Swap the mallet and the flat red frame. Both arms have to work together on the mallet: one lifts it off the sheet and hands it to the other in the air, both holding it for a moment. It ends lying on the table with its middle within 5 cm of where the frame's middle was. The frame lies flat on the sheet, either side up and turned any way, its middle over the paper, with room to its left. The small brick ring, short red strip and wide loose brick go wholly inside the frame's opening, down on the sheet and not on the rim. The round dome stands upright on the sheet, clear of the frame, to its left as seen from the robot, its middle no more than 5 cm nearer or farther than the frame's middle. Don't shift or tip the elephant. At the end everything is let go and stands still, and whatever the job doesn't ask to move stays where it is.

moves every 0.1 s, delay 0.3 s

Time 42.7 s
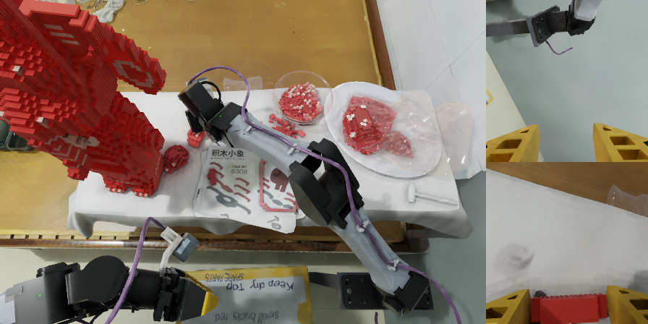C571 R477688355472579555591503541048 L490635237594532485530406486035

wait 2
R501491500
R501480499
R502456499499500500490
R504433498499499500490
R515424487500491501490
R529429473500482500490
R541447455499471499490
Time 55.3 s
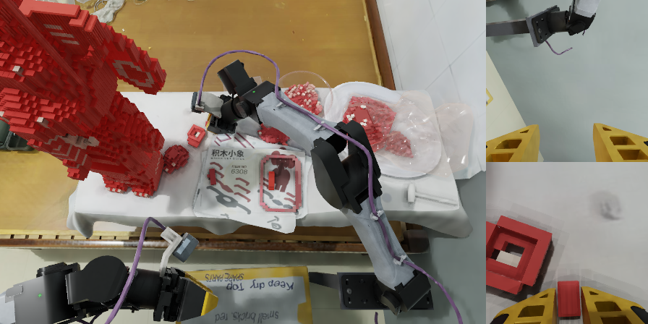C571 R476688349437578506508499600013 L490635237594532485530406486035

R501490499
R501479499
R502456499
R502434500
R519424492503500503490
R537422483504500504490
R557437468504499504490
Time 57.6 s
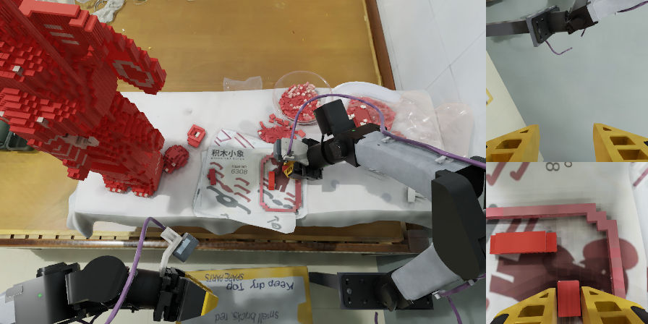C571 R528684313443582498502504600013 L490635237594532485530406486035

R498495503503500506490
R498496503503500506490
R498496503502501506490
R499496502502500505490
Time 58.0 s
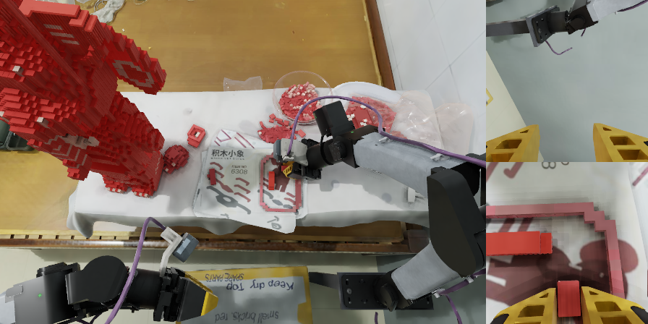C571 R528685314442581499502502600013 L490635237594532485530406486035

R499496502502500504490
R499496502
R499496501
R499496501
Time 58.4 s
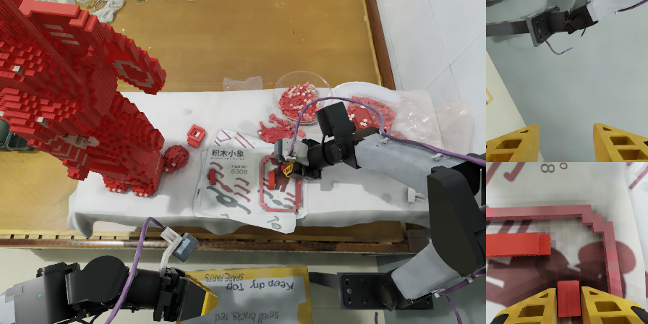C571 R528685314439579500502501600013 L490635237594532485530406486035

R500497500
R500497500
R500497500
R500497500
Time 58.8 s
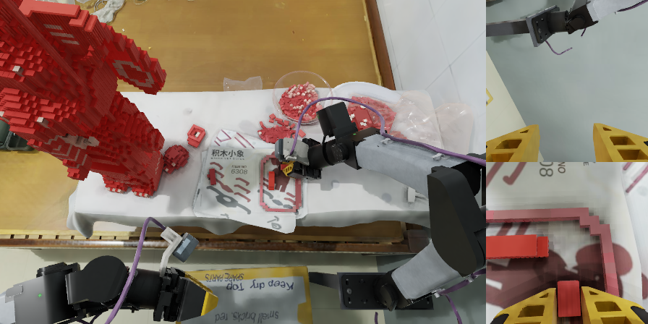C571 R527684315437578501502501600013 L490635237594532485530406486035

R500498500
R500498500
R500498500
R500498500
R500498500
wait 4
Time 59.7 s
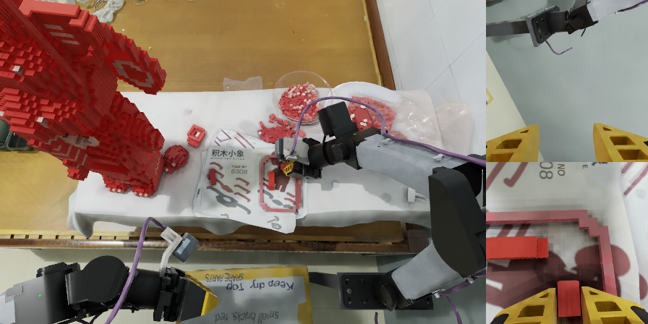C571 R527684315437578501502500600013 L490635237594532485530406486035

R501500499499500499514
R501500499499500499510
R500500499499500499508
hold
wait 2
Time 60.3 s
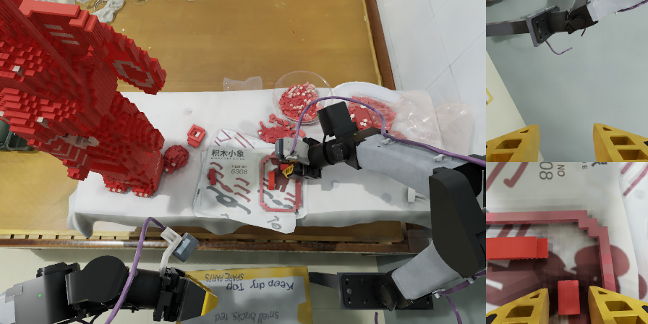C571 R527684315437578501502500600023 L490635237594532485530406486035

R500492500
R500484500
R494464502501501500500
R487448506501502501500
R463454517500509503516
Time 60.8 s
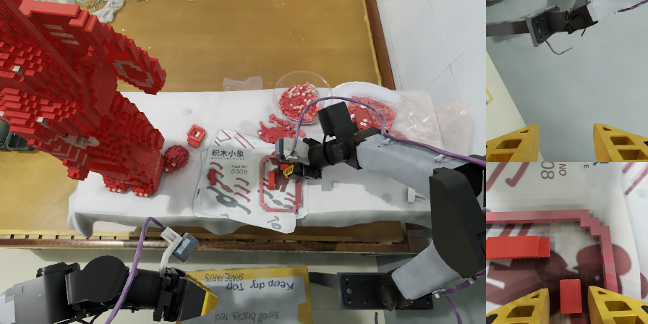C571 R527683314437578501502501600022 L490635237594532485530406486035

R441469523497516504516
R427490527493522505523
R423501537493527505515
R422507549495531506521
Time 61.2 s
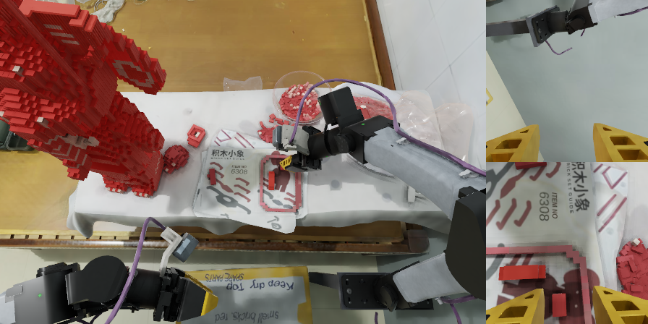C571 R521669317435576504504497600033 L490635237594532485530406486035

R421506554497533507514
R423510554500529507513
R427515551501525507507
R446521543501519505500
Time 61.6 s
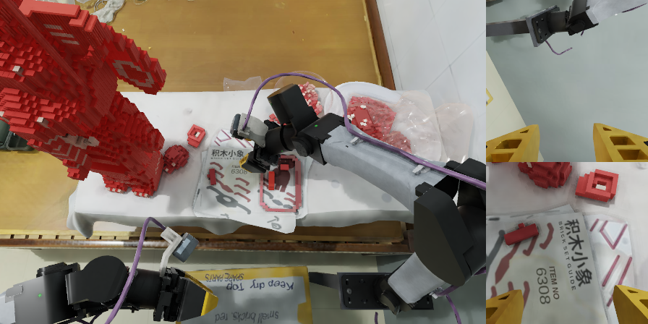C571 R498668321434575509520506598062 L490635237594532485530406486035

R462523535502515504500
R479516526503511503500
R486508521504508503500
R489502518504506503500
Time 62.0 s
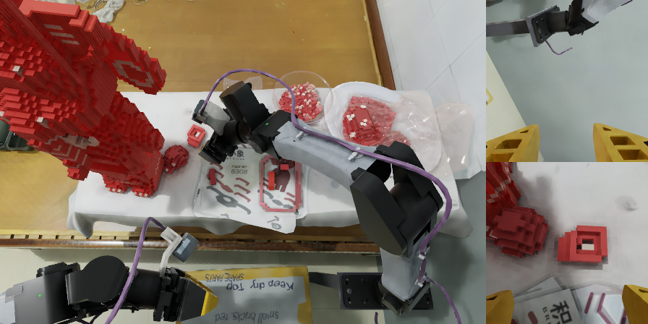C571 R478673331434573518536509593071 L490635237594532485530406486035

R488501516505505503500
R489503515505505503500
R491505514504505502500
R491504512503504502500
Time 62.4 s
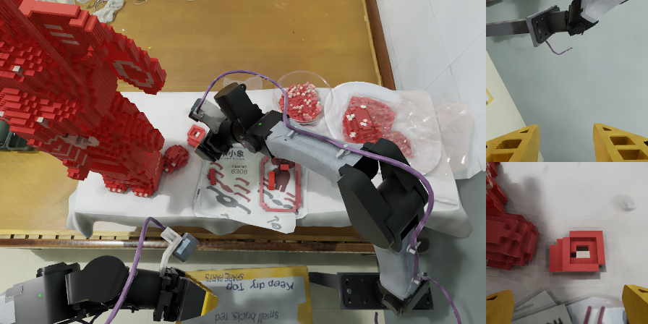C571 R476675333435573521540510591071 L490635237594532485530406486035

R493501509503503502500
R495497506503501502500
R497496503
R499498501
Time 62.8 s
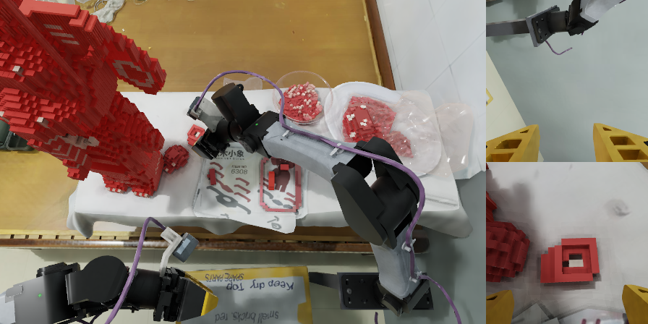C571 R475677336435572524543508590071 L490634237594532485530406486035

hold
hold
hold
hold
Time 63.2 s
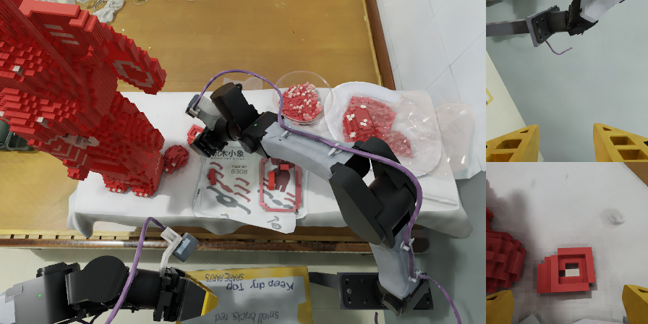C571 R474676337434571527544507590071 L490634237594532485530406486035

R496512500
R491524502
R488531503
R489532503
R492522503
R493510505
R494501506
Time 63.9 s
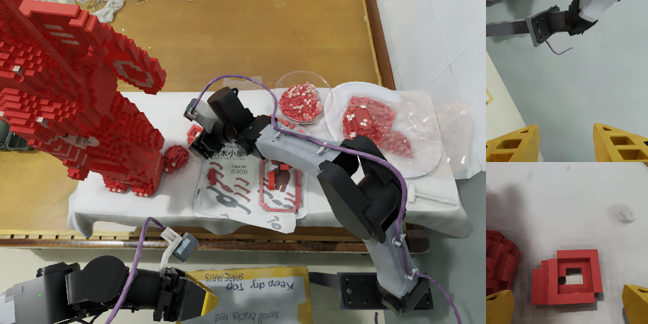C571 R472683337435571526543507590071 L490634237594532485530406486035

R497502503
R499503501
R500503500
R500503500
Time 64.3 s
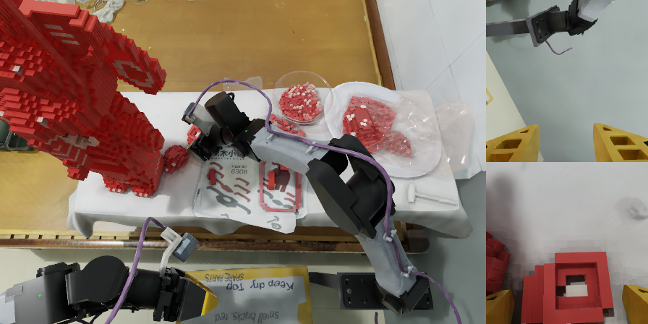C571 R470687338434571526543507590071 L490634237594532485530406486035

R500503500
R500503500
R500502500
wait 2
R500501500500500500460
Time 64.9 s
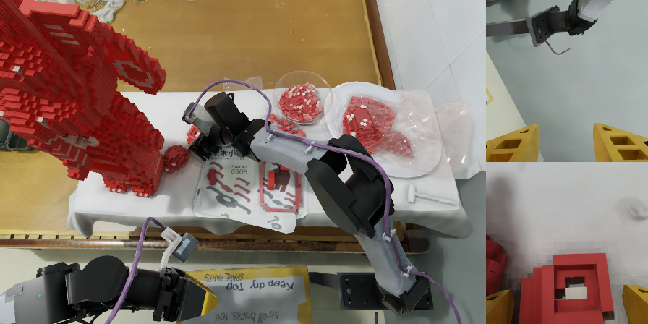C571 R470688339434571526543507590071 L490634237594532485530406486035

R500501500500500500460
R501502499499500500460
R501501499499500500460
R501502499499500499460
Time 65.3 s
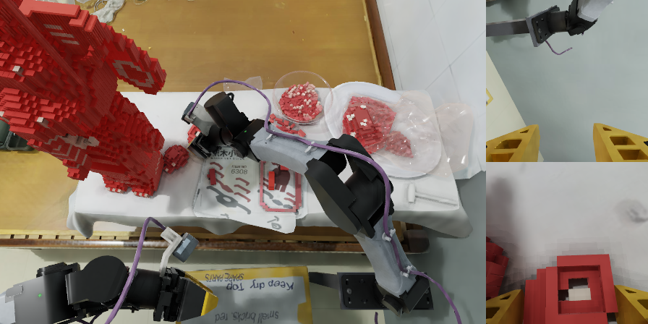C571 R469687339434570526543507590056 L490634237594532485530406486035

R501501499
R501501499
R501502499
R501502499
R501501499
R502501499
R502501499
R502502499
R502502499
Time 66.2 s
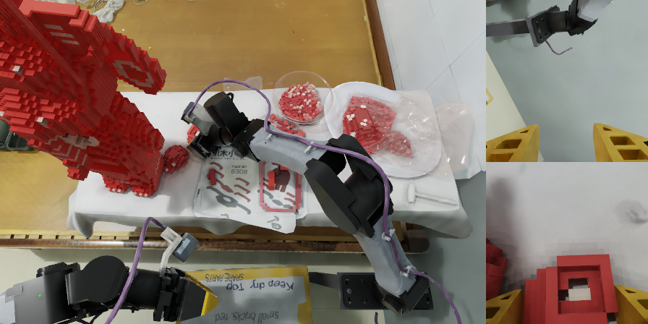C571 R469687339434570527543507590056 L490634237594532485530406486035

R502501499
R502501499
R502501499
R502502499
R502492499
R502481499
R503460498
R504438498
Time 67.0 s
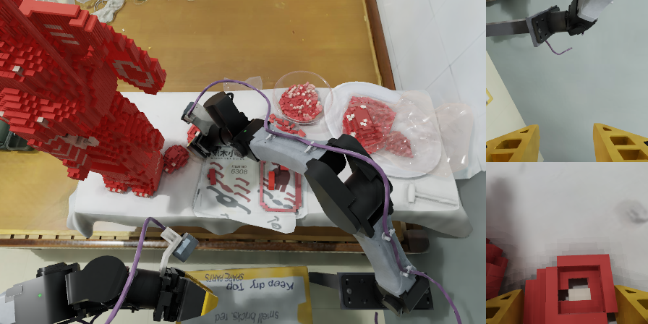C571 R469687339434570526543507590056 L490634237594532485530406486035

R521427489503496502490
R536417482506493504490
R552432469508488505490
R564457461507484504490
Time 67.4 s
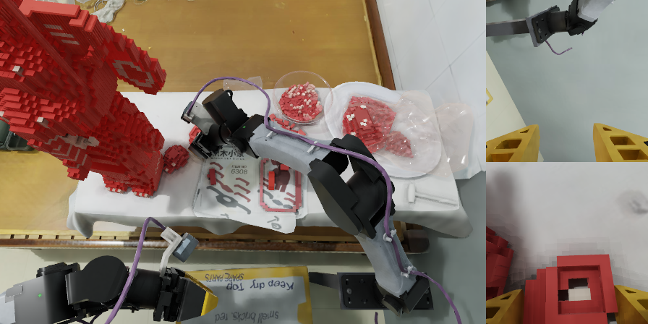C571 R471685337438575523544509589056 L490634237594532485530406486035

R567482455506481503490
R564490453506479503490
R560486452508477505490
R558479453509476507490
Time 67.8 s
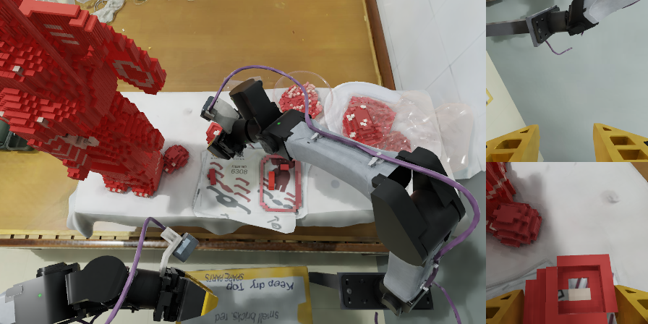C571 R488668328436574521538507592056 L490634237594532485530406486035

R557480452509476507490
R557486449508477506490
R548503452506479505490
R539516456504481505490
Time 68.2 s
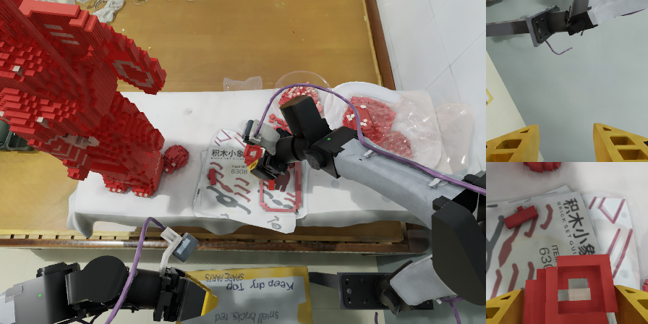C571 R510669316435575512524506597056 L490634237594532485530406486035

R524528466503485505490
R514533474503489505490
R504526484505492506490
R498520494506494507490
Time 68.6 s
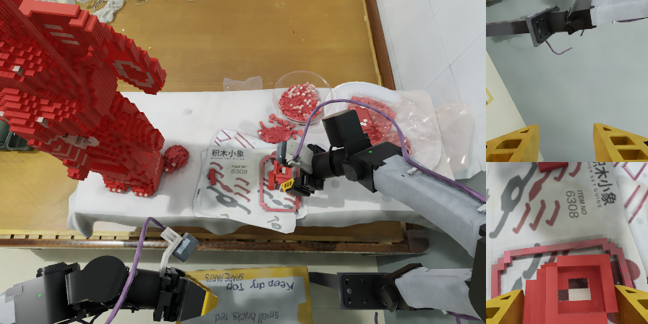C571 R526672305433574505510503599056 L490634237594532485530406486035

R496511500507495508490
R495507502506496508490
R496502500505496507490
R496499498504497506490
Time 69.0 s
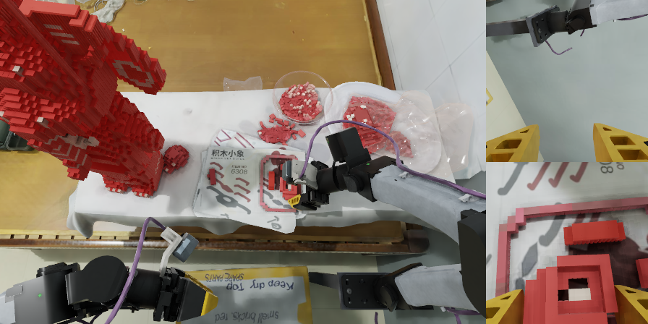C571 R529682299434575500505505600056 L490634237594532485530406486035

R497497496503497506490
R498498495503497506490
R498498494502497505490
R498498494502497505490
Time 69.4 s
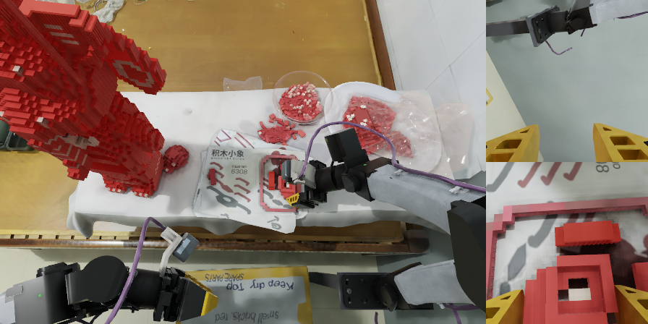C571 R529684301433574501504502600056 L490634237594532485530406486035

R498497495502497505490
R498497497501498503490
R499496499
R499496501
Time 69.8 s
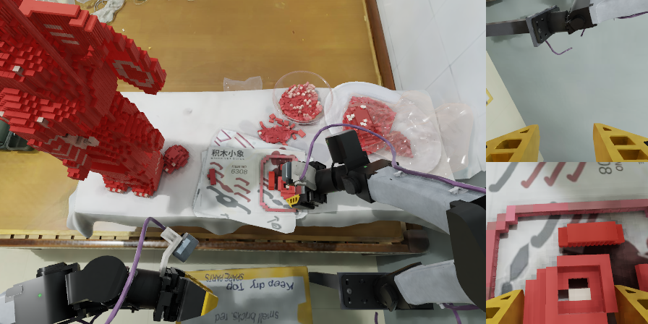C571 R528684300431572501503501600056 L490634237594532485530406486035

R499497501
R500497501
R500498501
R500498501
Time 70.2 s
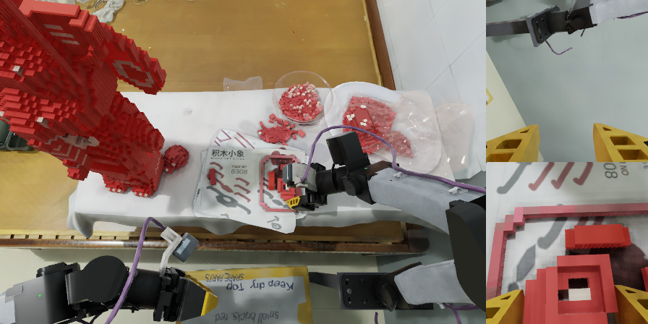C571 R528684299429571500501501600056 L490634237594532485530406486035

R500498501
R500498501
R500498501
hold
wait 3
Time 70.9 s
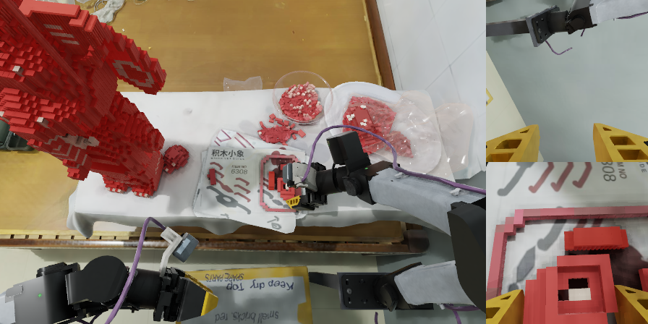C571 R528683299429570501501501600056 L490634237594532485530406486035

R500500500500500500514
R500500500500500500510
R500500500500500500509
hold
hold
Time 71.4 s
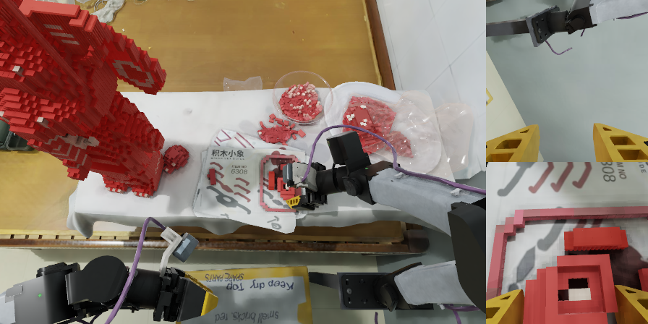C571 R528683299429570501501500600061 L490634237594532485530406486035

hold
R500493500
R500485500
R498468500
R496455499
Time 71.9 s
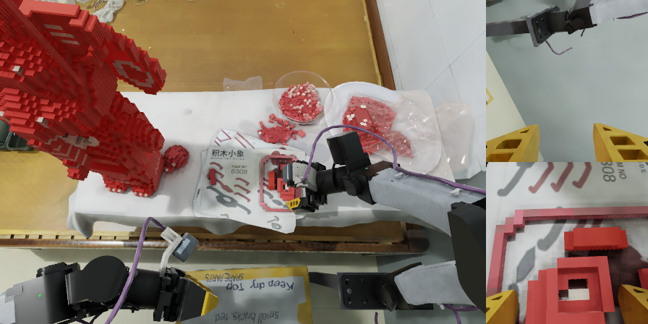C571 R528683299429570501501500600066 L490634237594532485530406486035

R474456510498497505504
R454465517496495509500
R437484521493494513508
R429497524491494515506
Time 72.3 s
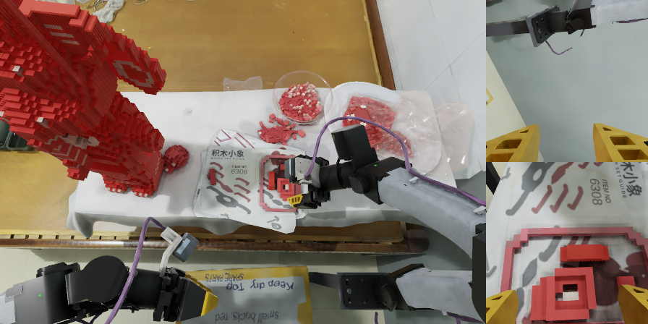C571 R527672301428569504501496600066 L490634237594532485530406486035

R426500531493494517509
R422494538497495519506
R421489539499495521508
R422489536500495521505
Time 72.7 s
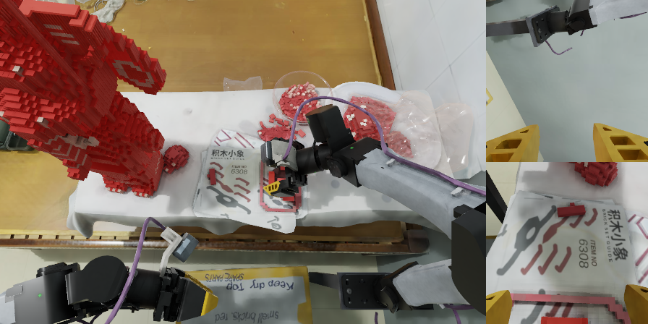C571 R508667307421561496494499600076 L490634237594532485530406486035

R428495530499495517505
R432501524499496514500
R446505516499498509500
R457508510499499506500
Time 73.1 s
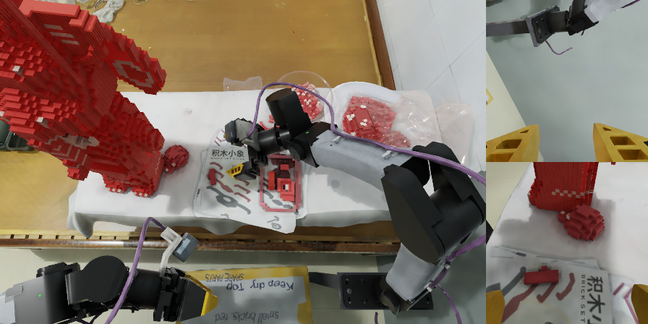C571 R485666318412547490489499599085 L490634237594532485530406486035

R474507506499500503500
R484506506
R490507505
R492508505
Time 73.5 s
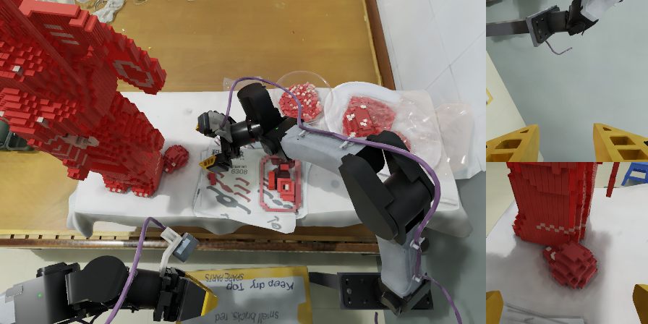C571 R469666322409539487485498599087 L490634237594532485530406486035

R492508505
R493508504
R495506502
R497502501
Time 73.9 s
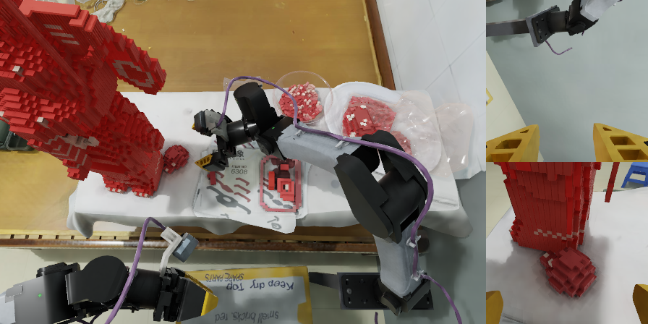C571 R467666323408538487486499599087 L490634237594532485530406486035

R499500502
R500500502
R500500502
hold
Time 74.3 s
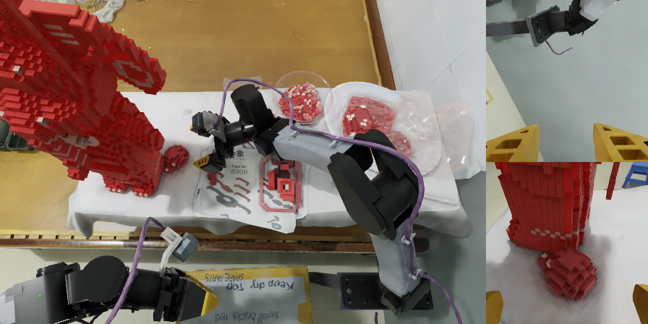C571 R466668323408538487485499599087 L490634237594532485530406486035

hold
hold
hold
hold
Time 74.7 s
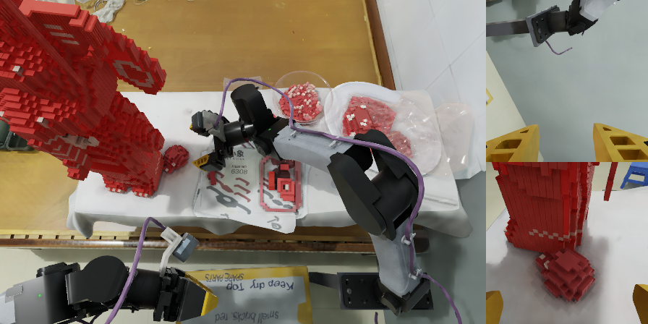C571 R466668323408538488486498599087 L490634237594532485530406486035

R492509499500500497500
R483517498500500493500
R475527497500500489500
R473536493499500486500
R479539492498501487500
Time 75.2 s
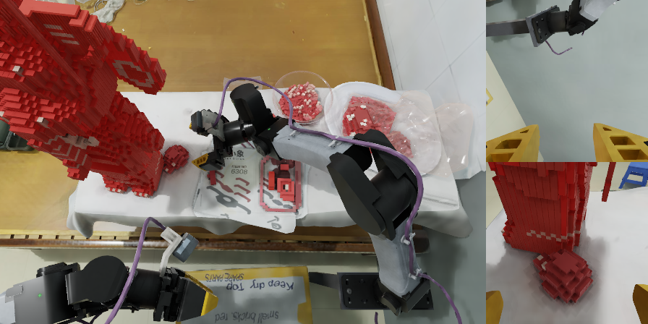C571 R464668324408538489487497599087 L490634237594532485530406486035

R485538494498501489500
R492532496498501492500
R495524499499501494500
R497518499499501496500
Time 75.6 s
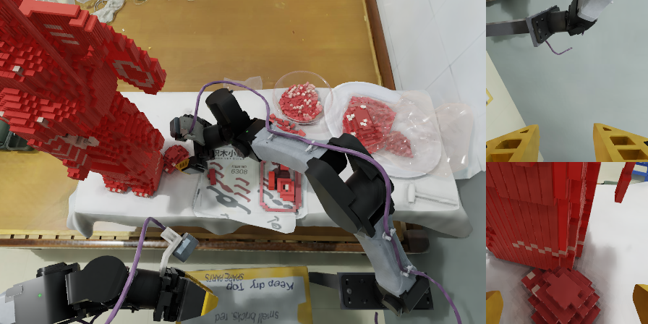C571 R454674323411545489486497599087 L490634237594532485530406486035

R496514498499500497500
R498511497
R500510497
R502508497
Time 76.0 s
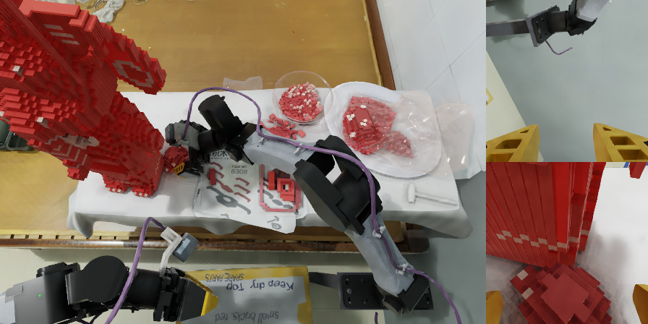C571 R451680323413548490487497599087 L490634237594532485530406486035

R502507498
R502507498
R502507498
R502507497
R502506498
R502504498
R501502499
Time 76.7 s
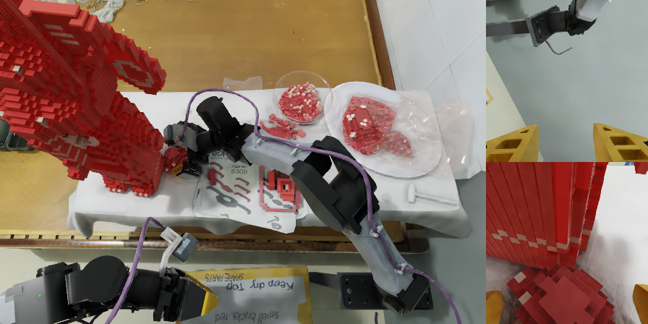C571 R451682323413549490487497599087 L490634237594532485530406486035

hold
hold
hold
hold
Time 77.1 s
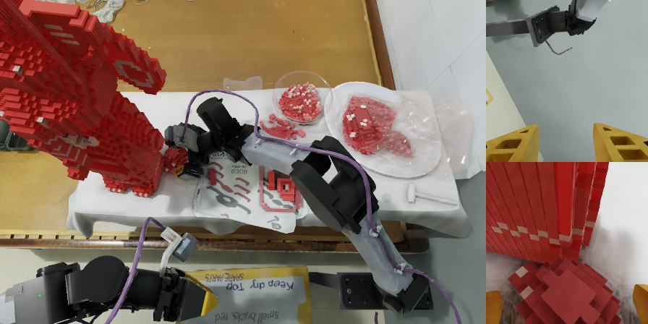C571 R451683322414550489487499599087 L490634237594532485530406486035

R500498500500500500494
R500496500500500500494
R500496500500500500489
R500496500501500500493
R500496500
